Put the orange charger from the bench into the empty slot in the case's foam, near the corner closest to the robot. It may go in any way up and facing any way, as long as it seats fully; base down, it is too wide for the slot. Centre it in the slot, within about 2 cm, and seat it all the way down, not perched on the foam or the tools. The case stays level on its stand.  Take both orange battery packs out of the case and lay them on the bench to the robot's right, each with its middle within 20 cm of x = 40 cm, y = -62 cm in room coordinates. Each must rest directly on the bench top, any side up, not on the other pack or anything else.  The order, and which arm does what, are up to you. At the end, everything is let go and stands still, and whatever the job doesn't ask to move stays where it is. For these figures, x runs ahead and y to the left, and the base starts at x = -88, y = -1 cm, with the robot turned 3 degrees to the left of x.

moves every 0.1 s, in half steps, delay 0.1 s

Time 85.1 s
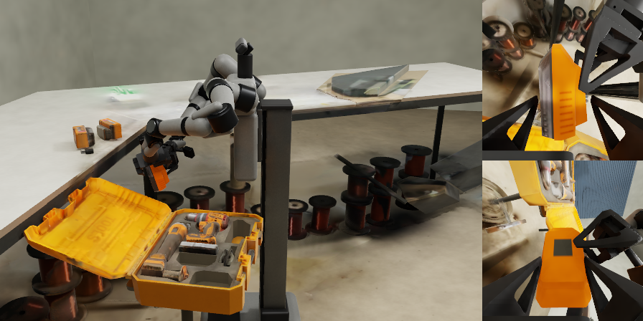C520 R420686736485536408483407467070e458633852 L415684728503578562592473529083e484612658

L498502498500500500460
L498502498500500500460
L498502498500500500460
L498502498500500500460
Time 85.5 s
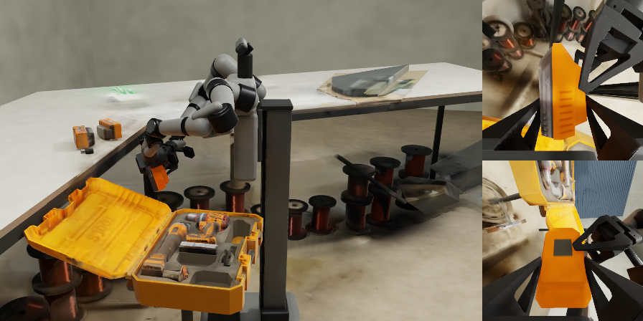C520 R420686736484536408483407467070e458633852 L415684728503578562592473529066e484612658

hold
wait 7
R500502500500500500521
R500502500500500500521
R500502500500502500519
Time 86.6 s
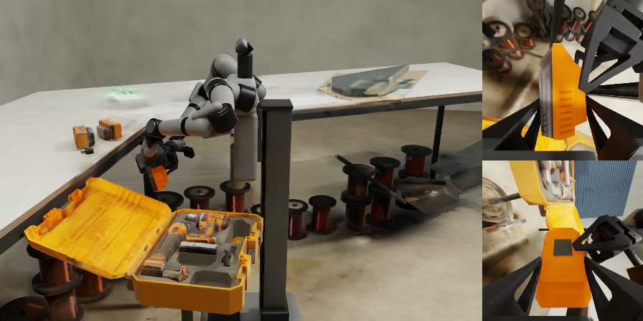C520 R420686736484535408483407467078e458633852 L414684728503578562592473529066e484612658

R500508502 L504498508
R502508502 L504498508
R504508502 L504498508
R502508502 L502500504
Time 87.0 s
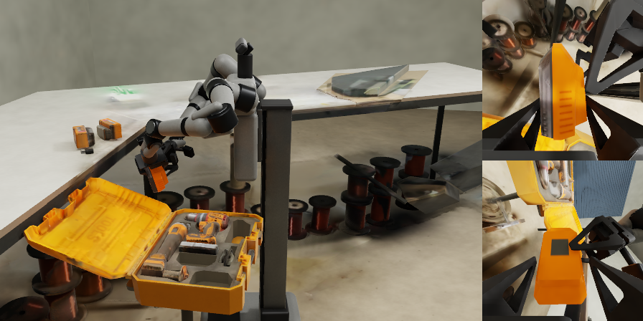C520 R420685735484535408483407468089e458633852 L414685728503578562592473529066e484612658

R500506502
R500506502
R504500514
R505494528
R509490542 L506490484
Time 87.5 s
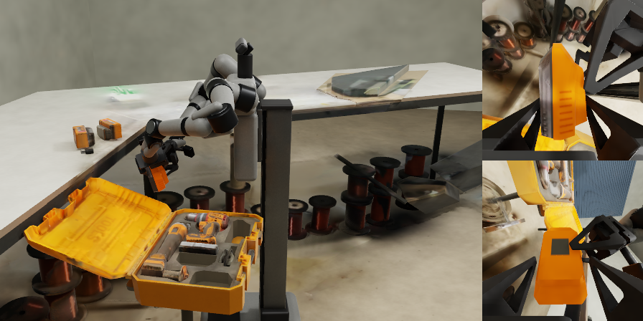C520 R420685737483535408483407468089e459632853 L415684728503578563592473529066e484610658

R507486548 L513478466
R509488540 L527456451
R507492530 L535440445
R508496514e516504512 L568454434494510502490
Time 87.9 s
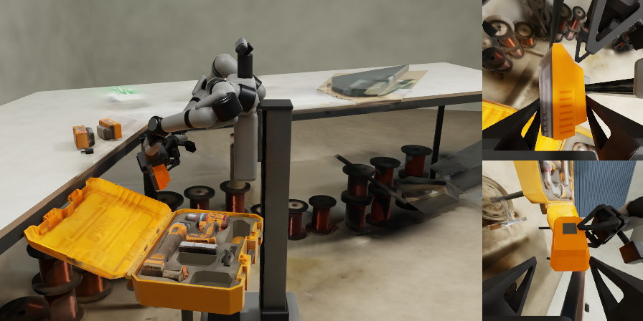C520 R421682745483535408483407467089e462626857 L418679722503578562592474528066e489599658

R504500504e512512508 L594478420486520502490
R502504500 L614500413482526502490
R504506502 L610510402478528506490e565420551
R502504502 L612512404478528504490e561440547
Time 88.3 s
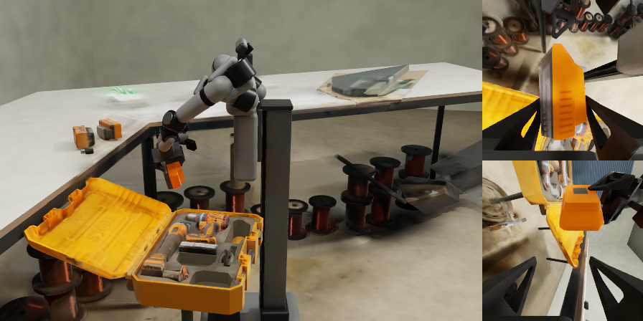C520 R421681746483534408482407469089e464627858 L437675708510582557596477517066e499576666

R502504502 L602508406478528506490
L596508400480524508490
L608516395484518504490
L608516395484516502490
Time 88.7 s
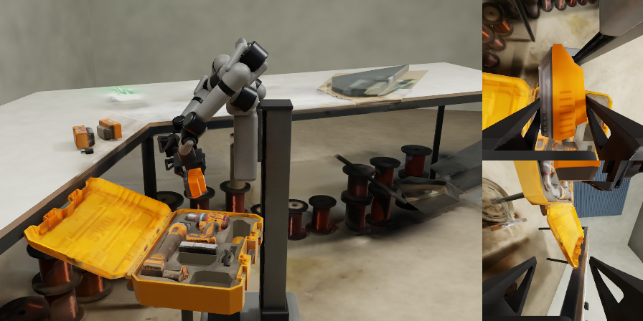C520 R421681746483535408482407468089e464627858 L458677693516588546598481501066e508566675

Re508514504 L610516397486514500490e521488523
Re508516504 L610518403488514500490e518498512
R502504500 L604516402488516502490
R502506500 L586512412488514504490
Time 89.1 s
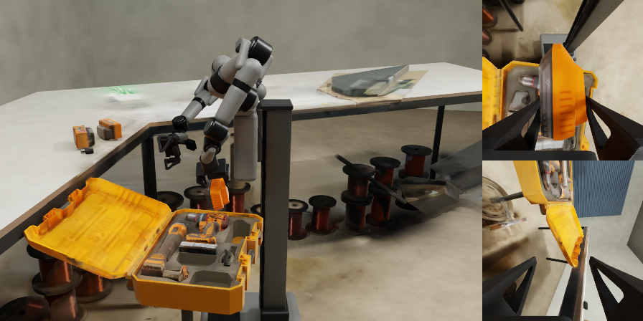C520 R421681746483535408483407468089e465628859 L479680675519591538598482492066e511563679

L584512422490512500490
L563524443492510500490
L545536457494508500490
L522544481
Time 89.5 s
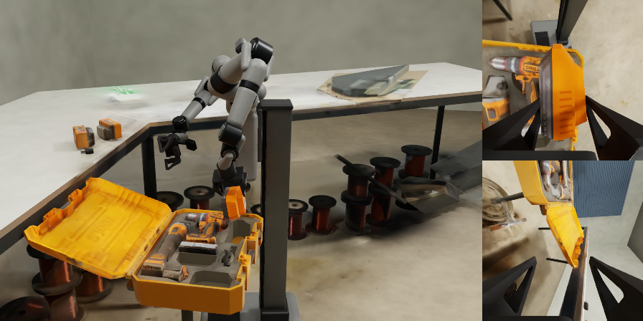C520 R421681746483535408483407468089e465628859 L493683662520593530598483487066e512564678

L512542488
L510528492
L514514490
L514506488
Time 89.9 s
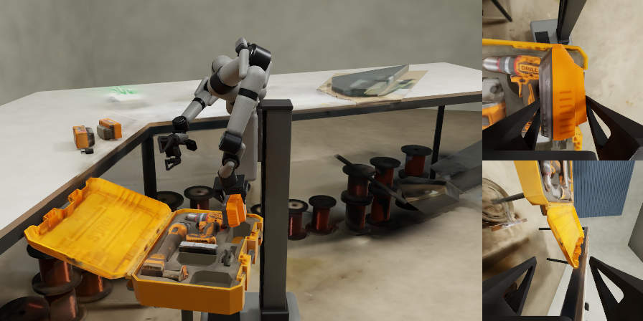C520 R421681746483535408482407468089e465628859 L493689662519593531598485485066e510568675

L514504488
L514504488
L510504492
L504502496
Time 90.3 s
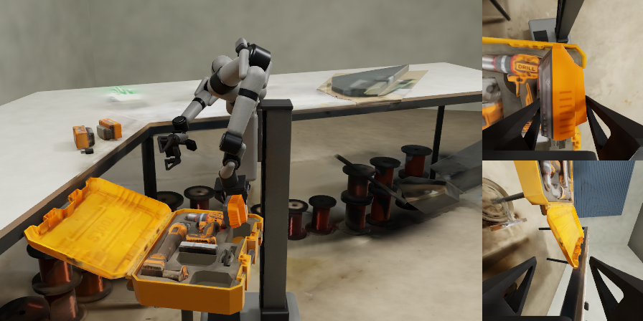C520 R421681746483535408483407468089e465628859 L494689661520593530598484485066e510568675

hold
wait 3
L504516498502500498490
L506532496504502498490
L504542496
